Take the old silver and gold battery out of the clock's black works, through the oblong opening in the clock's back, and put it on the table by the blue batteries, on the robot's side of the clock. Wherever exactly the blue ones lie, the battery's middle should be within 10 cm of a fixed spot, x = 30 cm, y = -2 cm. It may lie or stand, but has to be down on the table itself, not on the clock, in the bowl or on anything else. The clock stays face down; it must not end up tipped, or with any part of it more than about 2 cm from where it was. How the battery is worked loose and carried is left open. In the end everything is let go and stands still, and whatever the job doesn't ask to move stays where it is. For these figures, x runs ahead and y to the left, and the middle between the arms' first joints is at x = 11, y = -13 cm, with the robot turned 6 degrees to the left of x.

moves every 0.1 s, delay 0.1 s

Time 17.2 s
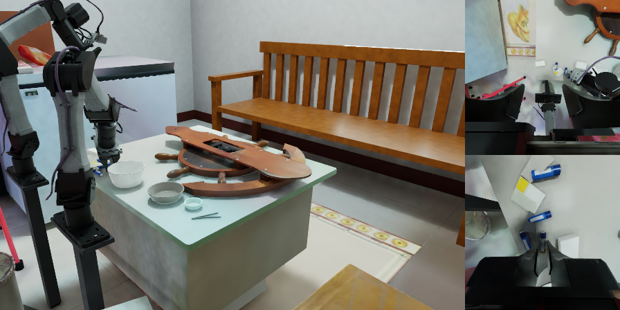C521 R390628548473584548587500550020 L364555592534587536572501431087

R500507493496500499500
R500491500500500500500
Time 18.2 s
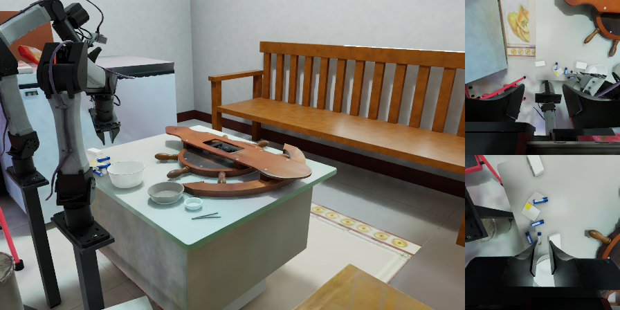C521 R390603553472579554587496550024 L364555592534587536572501431087

R501499484493500500500
R501503487494500500500
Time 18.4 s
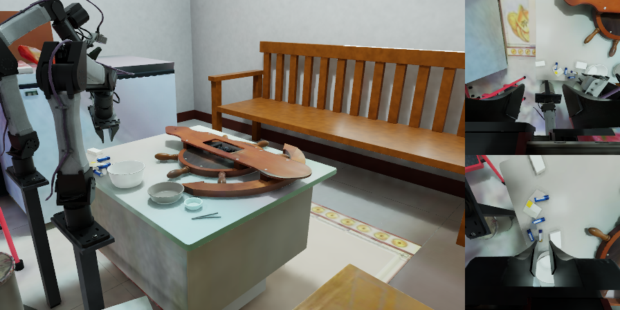C521 R390602551472581552587498550024 L364555592534587536572501431087

R500504491496500500500
R500506492496500500500
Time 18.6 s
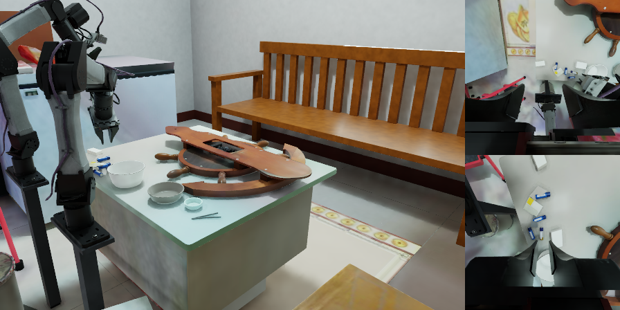C521 R390603550473582550587499550024 L364555592534587536572501431087

R500505493497500500500
R500505493497500500500
R500505493497500500500
R500505493497500500500
R500505493497500500500
R500505493497500500500
R500504493497500500500
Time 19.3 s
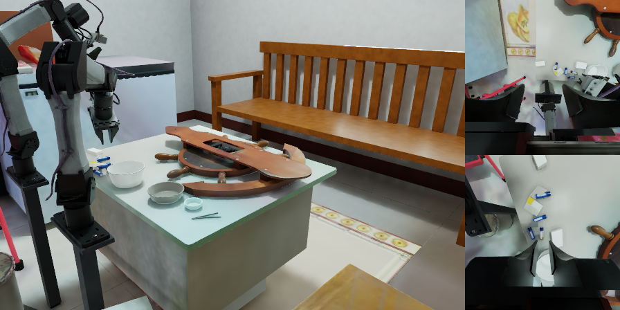C521 R390603550473582550587499550024 L364555592534587536572501431087

R500503495
R500501497
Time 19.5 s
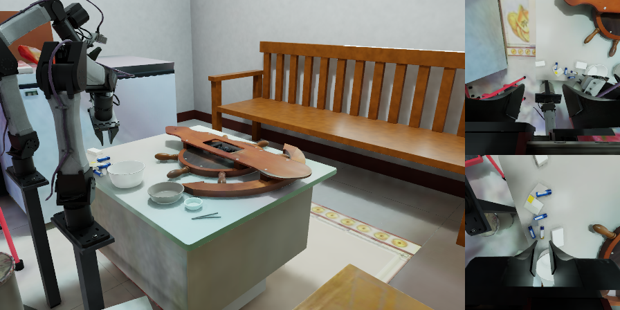C521 R390604549473583549587499550024 L364555592534587536572501431087

R500501498
hold
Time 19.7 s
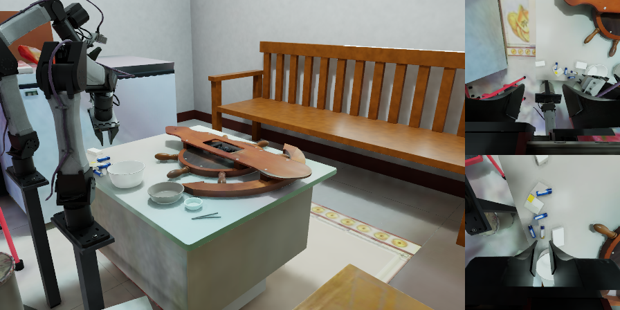C521 R390604548473583548587500550024 L364555592534587536572501431087

hold
hold
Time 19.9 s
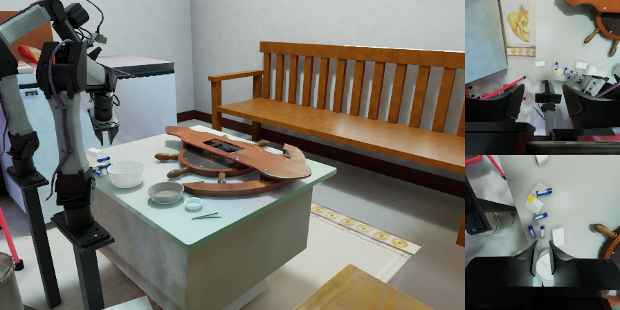C521 R390604548473583548587500550024 L364555592534587536572501431087

hold
hold
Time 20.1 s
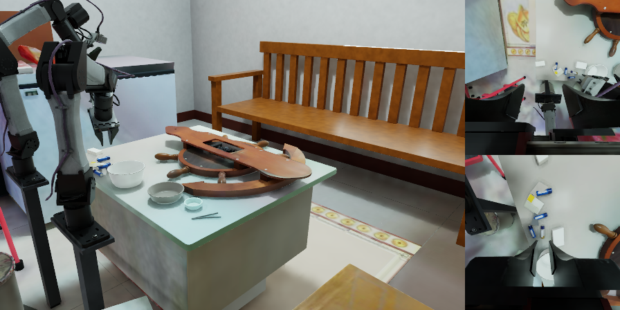C521 R390604548473583548587500550024 L364555592534587536572501431087

hold
hold
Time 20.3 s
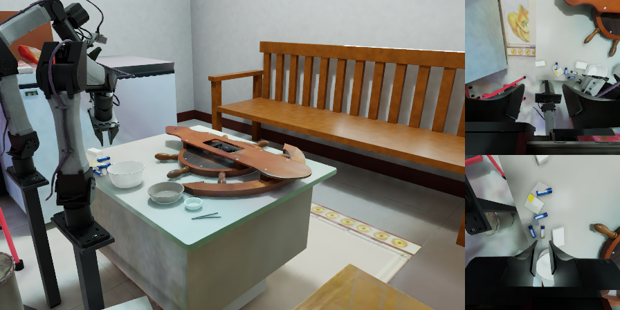C521 R390604548473583548587500550024 L364555592534587536572501431087

hold
hold
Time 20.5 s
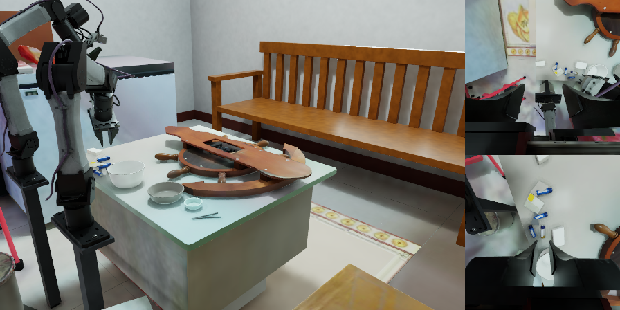C521 R390604548473583548587500550024 L364555592534587536572501431087

hold
hold
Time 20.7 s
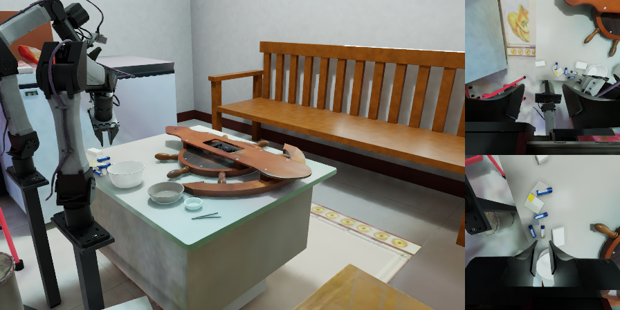C521 R390604548473583548587500550024 L364555592534587536572501431087

done
